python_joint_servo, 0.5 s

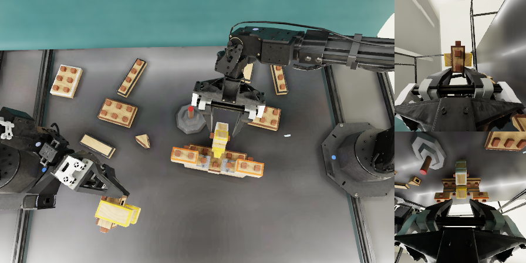R joints -25 12 9 30 78 69, 65 -81 135, -50 10 -86, -23 -97 1, 50. L joints 13 -2 71 50 -79 79, -83 145 178, -57 -82 5, 4 -9 -100, 31. Camera -120 -7 704, 29 -2 -96, -3 -100 1
right.servo_j([-0.440, 0.218, 0.158, 0.532, 1.364, 1.209])
right.gripper.move(0.050)
left.servo_j([0.231, -0.035, 1.241, 0.870, -1.377, 1.383])
left.gripper.move(0.031)

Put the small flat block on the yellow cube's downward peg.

right.servo_j([-0.394, 0.252, 0.231, 0.552, 1.249, 1.181])
left.servo_j([0.245, -0.016, 1.259, 0.864, -1.367, 1.369])
left.gripper.move(0.000)
